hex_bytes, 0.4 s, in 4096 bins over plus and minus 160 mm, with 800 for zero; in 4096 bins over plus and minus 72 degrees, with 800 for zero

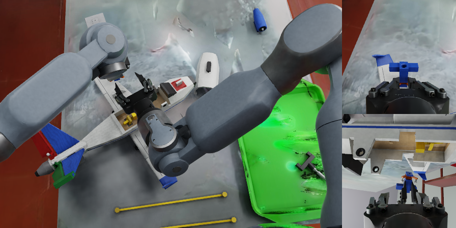R -122 755 440, -42 38 83, -87 10 -48, 58. L -165 792 486, -11 92 37, 94 -3 34, 18. Camera 900, 0 91 41, 100 0 0

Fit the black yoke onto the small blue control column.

7F15405146A38756336EF800800800800800800FFF
